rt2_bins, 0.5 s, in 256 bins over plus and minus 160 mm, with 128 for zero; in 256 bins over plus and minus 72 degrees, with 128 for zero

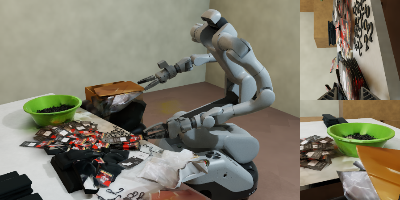R 345 -256 170, 94 1 -35, 1 -100 1, 119. L 474 189 49, 98 -13 -15, -15 3 -99, 26. Camera 1026 1745 842, -32 -88 -34, -94 34 0

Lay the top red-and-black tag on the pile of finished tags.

0 128 128 128 128 128 128 2 148 125 126 128 128 128 199
